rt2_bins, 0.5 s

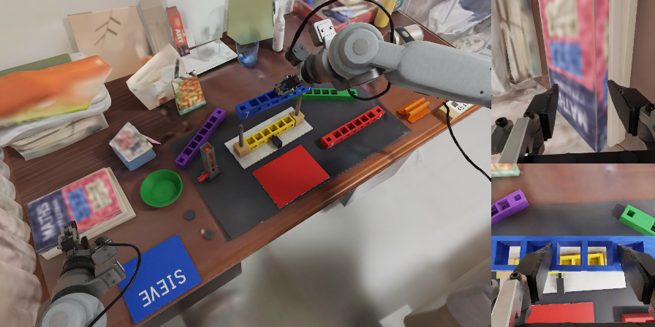R 735 -53 190, 56 4 -83, 6 -100 0, 62. L 643 565 79, 84 10 -54, -54 -4 -84, 46. Camera 231 308 814, 47 -22 -86, -44 -90 -1

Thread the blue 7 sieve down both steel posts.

0 126 137 122 127 124 142 202 128 128 128 128 128 128 139
